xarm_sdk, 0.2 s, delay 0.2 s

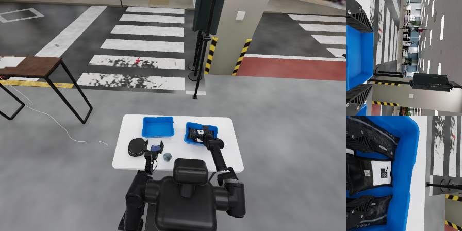R 641 -199 37, 67 7 -74, 11 -99 0, 96. L 449 241 218, 100 1 3, 1 -100 5, 108. Camera -122 71 1285, 62 2 -79, 8 -100 3
right.set_servo_cartesian([640.6, -198.6, 36.7, 179.7, -42.4, 6.2])
right.set_gripper_position(755)
left.set_servo_cartesian([449.3, 241.0, 217.5, 63.7, -86.6, 116.8])
left.set_gripper_position(850)

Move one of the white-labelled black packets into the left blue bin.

right.set_servo_cartesian([637.6, -198.8, 19.6, 179.7, -41.9, 6.4])
right.set_gripper_position(440)
left.set_servo_cartesian([448.9, 241.9, 216.5, 65.8, -86.7, 114.9])
